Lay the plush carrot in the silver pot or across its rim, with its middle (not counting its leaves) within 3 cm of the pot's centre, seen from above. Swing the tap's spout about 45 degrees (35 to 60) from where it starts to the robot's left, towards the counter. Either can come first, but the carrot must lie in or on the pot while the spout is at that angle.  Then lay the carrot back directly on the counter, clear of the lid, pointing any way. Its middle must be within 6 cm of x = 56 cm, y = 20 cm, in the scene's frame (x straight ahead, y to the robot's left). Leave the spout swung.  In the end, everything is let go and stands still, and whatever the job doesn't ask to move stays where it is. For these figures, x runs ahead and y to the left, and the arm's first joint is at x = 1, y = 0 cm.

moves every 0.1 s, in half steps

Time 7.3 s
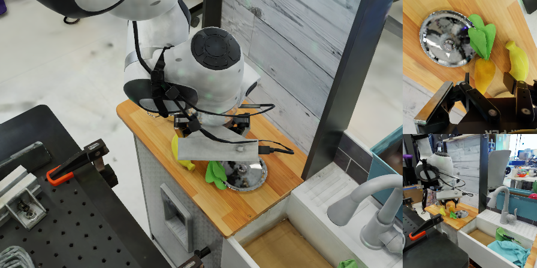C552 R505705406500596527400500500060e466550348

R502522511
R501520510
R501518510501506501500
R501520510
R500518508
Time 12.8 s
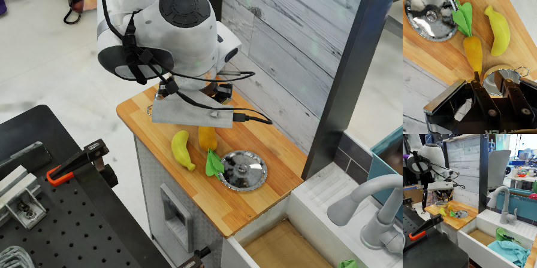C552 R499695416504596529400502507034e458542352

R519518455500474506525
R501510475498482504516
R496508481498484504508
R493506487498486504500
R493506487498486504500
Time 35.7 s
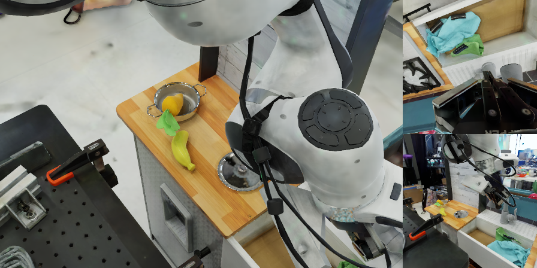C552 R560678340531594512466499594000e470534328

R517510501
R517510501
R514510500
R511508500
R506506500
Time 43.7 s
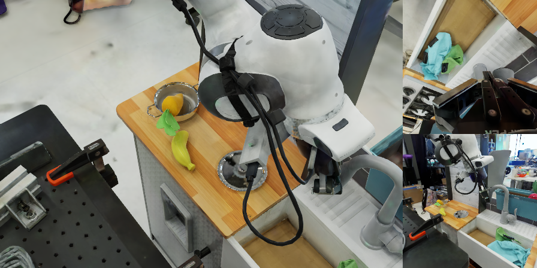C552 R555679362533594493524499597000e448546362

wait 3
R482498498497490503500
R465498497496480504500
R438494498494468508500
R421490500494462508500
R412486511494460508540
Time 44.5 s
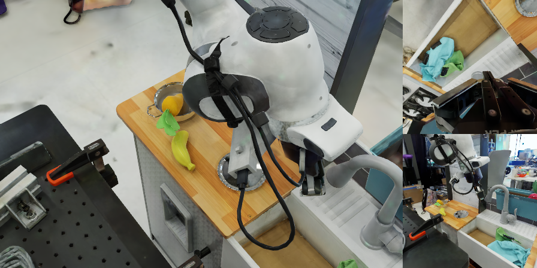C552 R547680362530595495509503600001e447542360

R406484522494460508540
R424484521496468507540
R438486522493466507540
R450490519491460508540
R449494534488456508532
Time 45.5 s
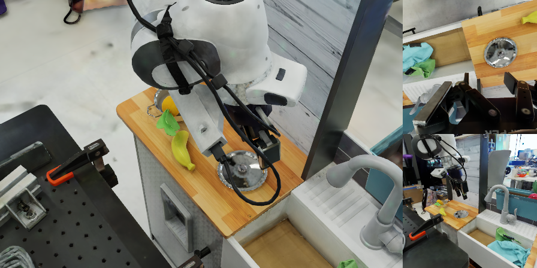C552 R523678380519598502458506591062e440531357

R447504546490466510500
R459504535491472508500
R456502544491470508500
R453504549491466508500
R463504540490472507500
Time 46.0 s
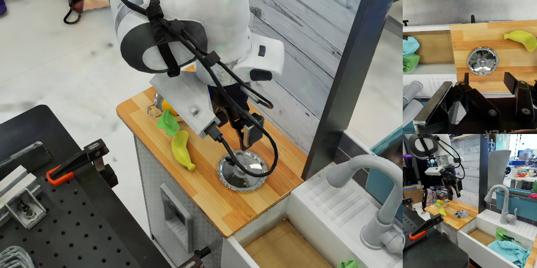C552 R513678389513599502440506580062e436529357

R460504551490470507500
R457506557490466507500
R469506546491472505500
R463508551491470508500
R460508554490466510500
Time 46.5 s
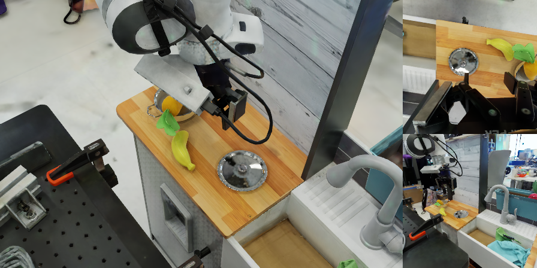C552 R504678399508600501425505566062e433529359

R470508544490472507500
R466508551490470507500
R460510554490468507500
R469512543490474504500
R467514547488470505500
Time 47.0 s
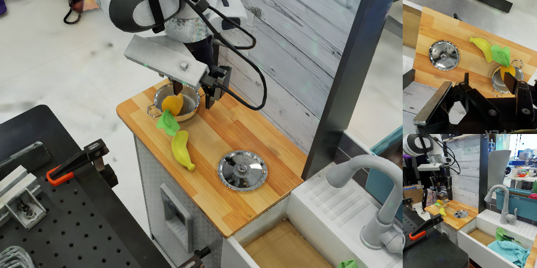C552 R496677410502600500413502550062e431529360

R464518550487464507500
R467524550486458508500
R473530550486454508500
R479548547488468505500
R486562546490482501500
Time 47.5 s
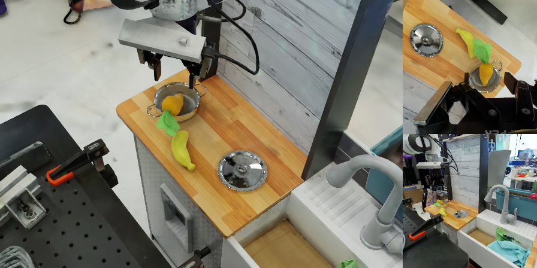C552 R487677420497600497404498528062e430531361

R489570541490492498500
R495570535492496497500
R502560523492500497500
R507556516492502497500
R511552512493504496500
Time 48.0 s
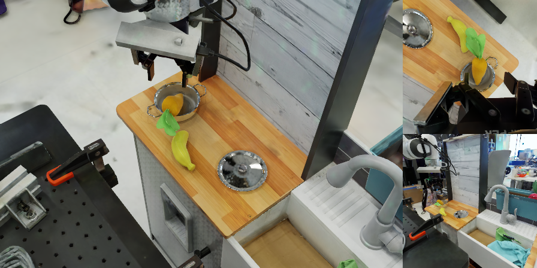C552 R483683426496600496403497523062e430537365

R510550510493504496500
R508550509493506496500
R508548509493506496500
R508548509493506496500
R508548509493508496500
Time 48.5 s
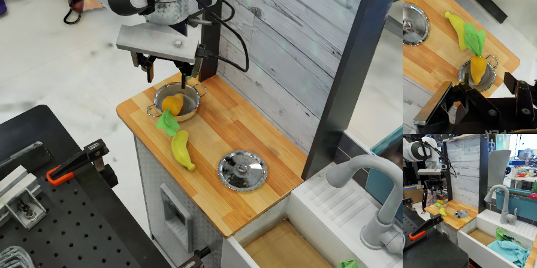C552 R483686428496600496403497522062e430540367

R510546507493508496500
R511542503493508496500
R511538500493508496500
R511534498493508496500
R510532496493508496500
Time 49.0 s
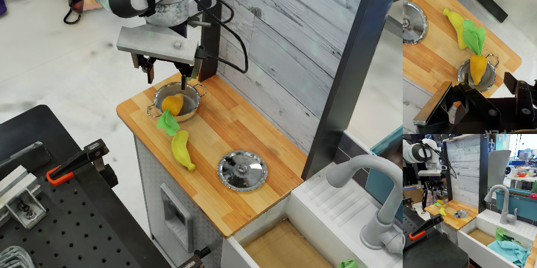C552 R483688429496600496403498522062e430542368

R510530496493508496500
R510530496493506496500
R510528496494506497500
R509520497494504497500
R509510497
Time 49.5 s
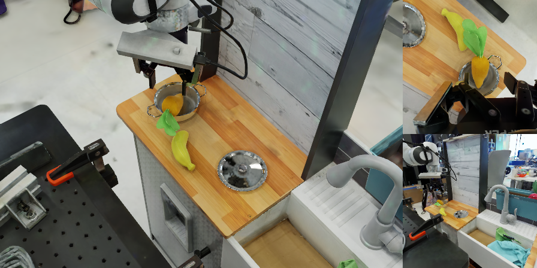C552 R483692428497600494403499525062e430545369

R506500497
R503494500
R499492499
R496492498
R494494497
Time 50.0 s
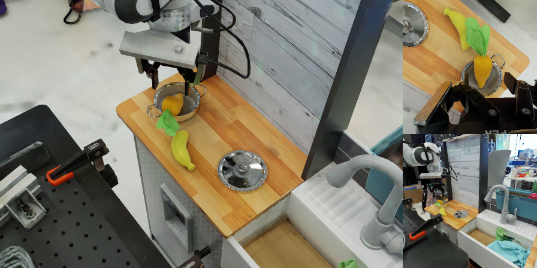C552 R485693429498600493403500526062e430546369

R494496497
R496496496
R497496494
R497496494
R497496494
R497496494
R496496496
R497496497
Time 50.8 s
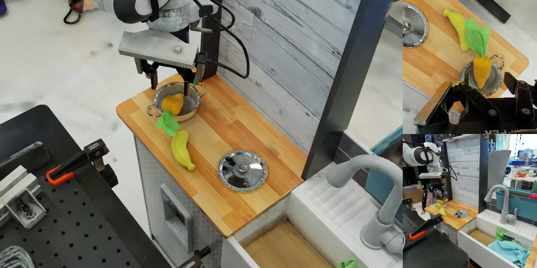C552 R484692428498600492403500526062e430546369

R497496500
hold
hold
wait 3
R500522500500496500500
R500538497500492500500
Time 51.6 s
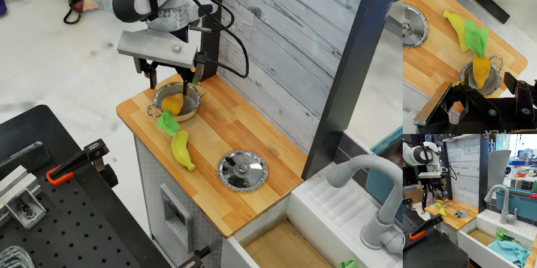C552 R484692428498600492403500526062e430545369

R500550497500490500500
R504556499501490499500
R508556503503490500500
R511550506504490499500
R515544510504490499500
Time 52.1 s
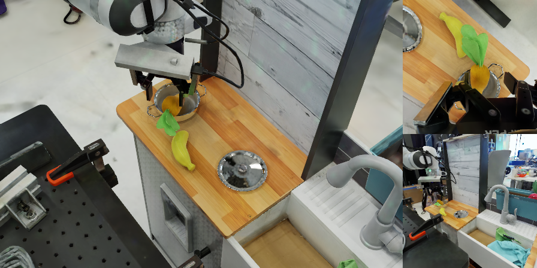C552 R482698425498600491403500522062e430548370

R518540513504492499500
R516538515504492499500
R516540515506492500500
R516538515506492500500
R518532516506494500500
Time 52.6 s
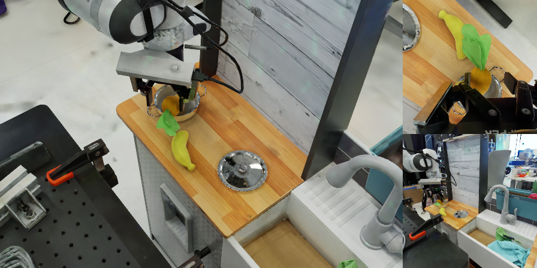C552 R481701425498600491402500520062e431550371

R518526516504494499500
R516522518504494499500
R515520519504496499500
R516520518
R514520515
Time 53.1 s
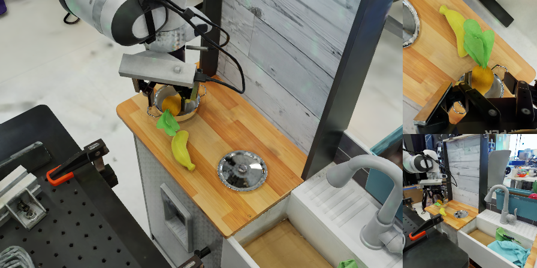C552 R482702426499600492402500519062e432552371

R511516509
R507510504
hold
R499496501
R496494501
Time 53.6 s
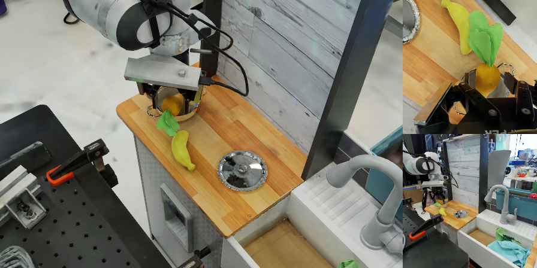C552 R484705427499600493402500518062e433555372

R496494498
R496494496
R496494496
R496494496
R496494496
R496494496
R496494496
R496494496
R496496496
R497496494
R496498496
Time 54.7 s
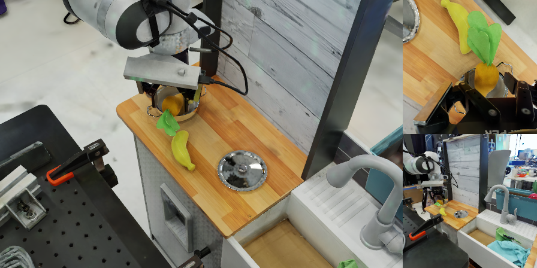C552 R484705427499600493402500518062e433554372

R497498497
hold
hold
hold
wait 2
R503502500500500500460
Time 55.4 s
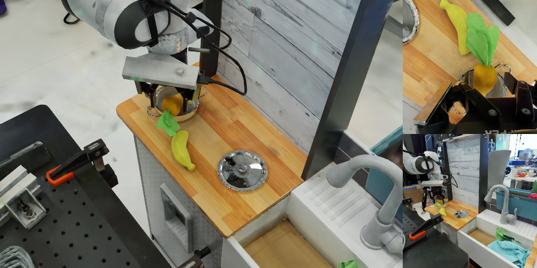C552 R483704427499600493402500518062e433554371

R503502500500500500460
R503502500500500500460
R503502500500500500460
R503502500500500500460
R503502500500500500470
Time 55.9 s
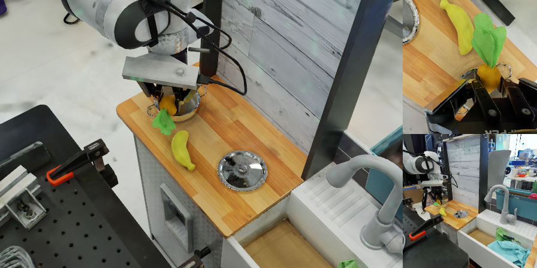C552 R483704427499600493402500518028e433553371

R503502500500500500473
R503502500500500500473
R503502500500500500473
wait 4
R501470499506500500490
R502440496513500499490
R513418488524500497490
R522402477534498496490
R537422463545498496490
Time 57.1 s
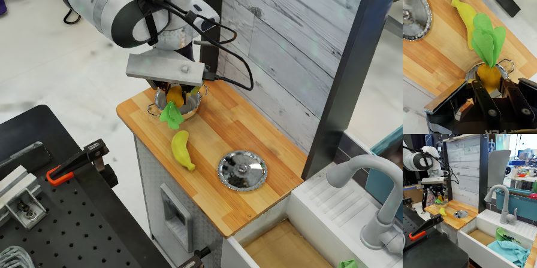C552 R488696427503600504402502518027e436547367

R550446454550498498490
R538468456537498498490
R540488460535498497490
R535498473533498494490
R525504485531498495490
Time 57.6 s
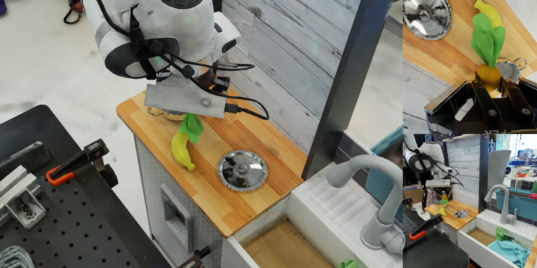C552 R497692421505596528402500518027e456541353

R519518488521500497490
R514528492511500498490
R506532500506500497490
R500530508
R501526516
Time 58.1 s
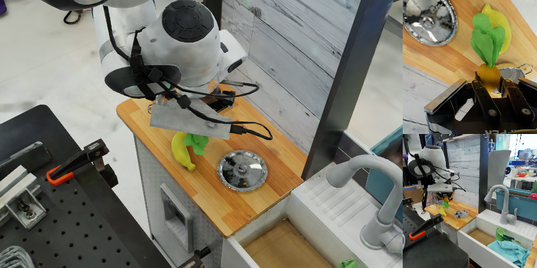C552 R499696417505594534402499518027e466545345

R507526513
R512526510
R512524508
R512518508
R511514509
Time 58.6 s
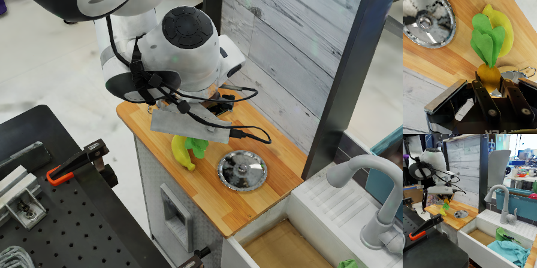C552 R499699418505594534402499518027e467548346

R510510510
R508508509
R508506509
R505506506
R504506504
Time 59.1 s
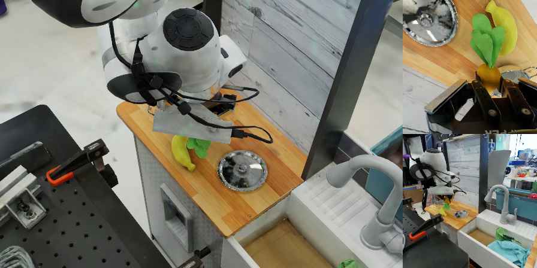C552 R500699419506594535402500518027e468549346

R501504501
hold
hold
hold
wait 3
R500514500500494500490
